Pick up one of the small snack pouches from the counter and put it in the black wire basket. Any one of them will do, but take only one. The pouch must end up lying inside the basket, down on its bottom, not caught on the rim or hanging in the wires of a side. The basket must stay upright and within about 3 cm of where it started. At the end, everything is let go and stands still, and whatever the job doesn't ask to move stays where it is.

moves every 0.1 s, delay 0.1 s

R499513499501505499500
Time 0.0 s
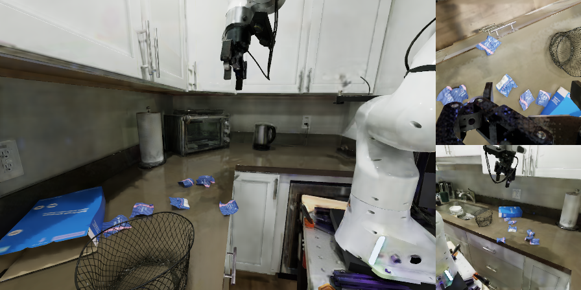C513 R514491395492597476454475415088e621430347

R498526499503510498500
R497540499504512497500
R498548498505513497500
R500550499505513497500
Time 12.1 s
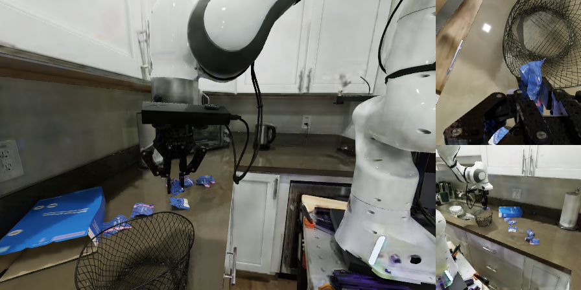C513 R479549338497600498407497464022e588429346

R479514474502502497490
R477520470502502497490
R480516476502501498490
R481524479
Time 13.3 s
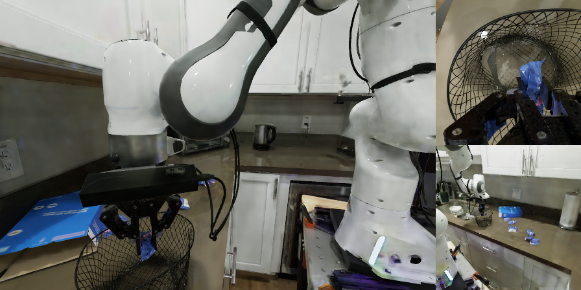C513 R470572323500600498407499464022e563438350

R493528501
R493525502503502500490
R494523502503502500490
R494518502503501500490
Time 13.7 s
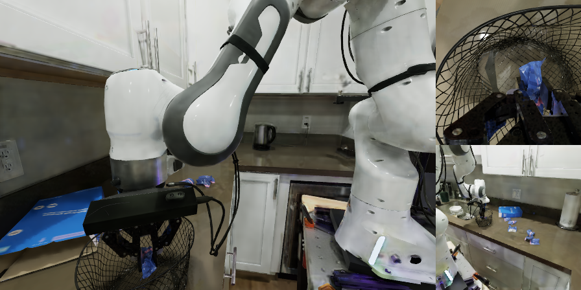C513 R470580322501600498407500464022e558441351

R494515502
R494512502503501501490
R494511502503501501490
R494511502503501501490
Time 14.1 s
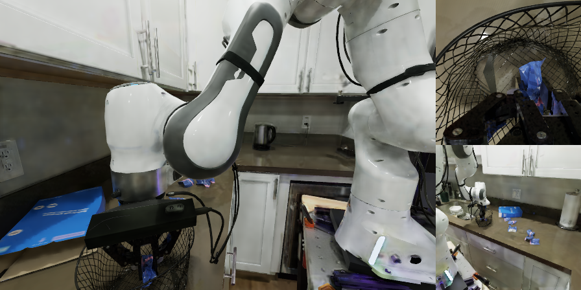C513 R470585322501600497407500464022e554443351

R494511502503501501490
R494511503503501501490
R495508503503501501490
R495505503503501501490
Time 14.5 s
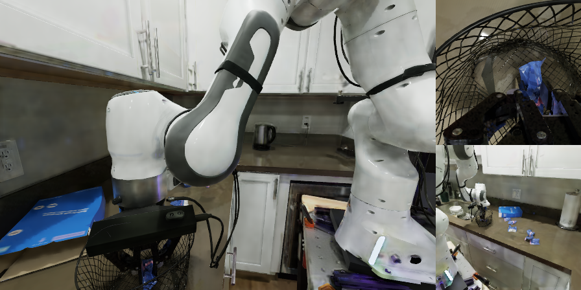C513 R470587322501600497407500464022e553444351

R495503503503501501490
R495502502503501501490
R495501502503501501490
R496501501
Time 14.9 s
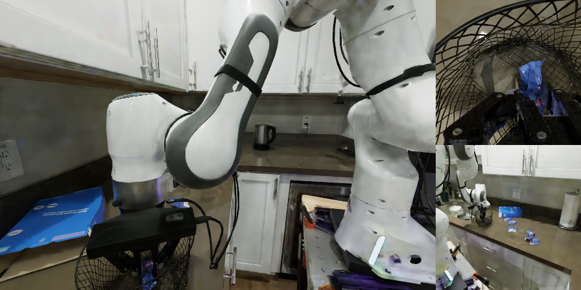C513 R469588323500600498406499465022e552445351

R497501501
R499501501
hold
hold
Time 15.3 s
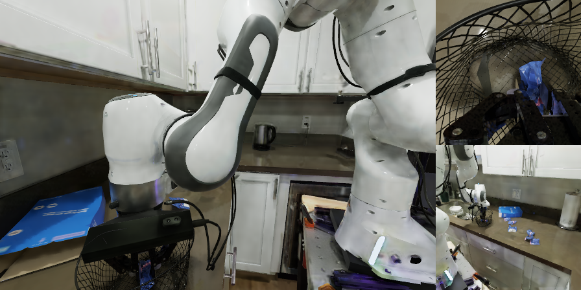C513 R468588323500600500406499465022e552445350

hold
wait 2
R501499500500500500540
R501499500500500500540
R501499500500500500540
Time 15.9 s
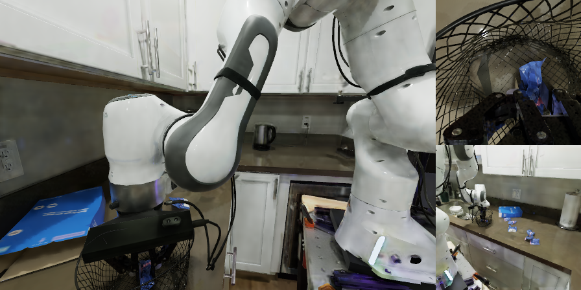C513 R468589323500600500406500465028e551445350

R501499500500500500532
R501499500500500500523
R501499500500500500514
R501499500500500500505
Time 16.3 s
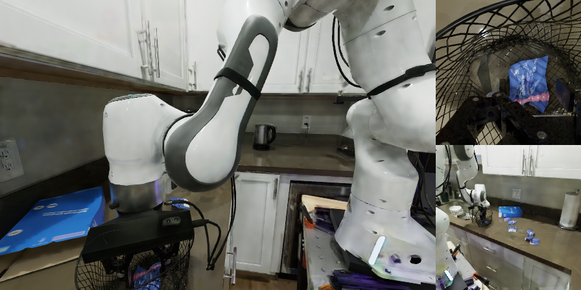C513 R468589323500600500406500465062e552445350

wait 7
R501486500
R501473500
R501451500
R503434501
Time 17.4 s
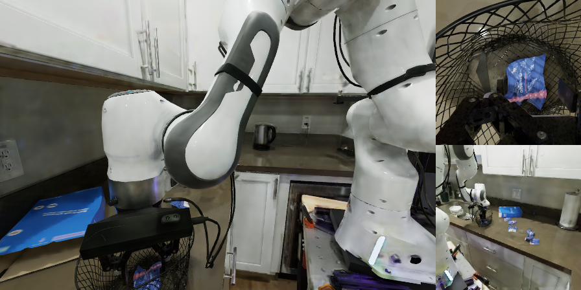C513 R468586323499600500406499465065e554444350

R504423501
R504419502
R505422502499498498523
R505426501499498498523
